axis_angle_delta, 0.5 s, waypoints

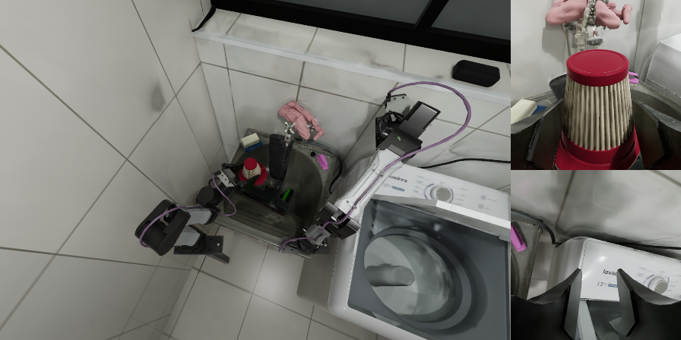R 306 -481 367, 72 -35 -60, -14 -92 37, 40. L 265 0 205, 61 -73 29, -77 -64 1, 73. Camera -128 -37 970, 46 2 -89, 1 -100 -2

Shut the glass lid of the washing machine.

right position: -3.4 -5.3 5.8; rotation: -0.71 -0.18 -0.68 18.8; gripper: 4.0
left position: -0.1 0.0 0.5; rotation: -0.44 -0.89 0.11 1.1; gripper: 4.0
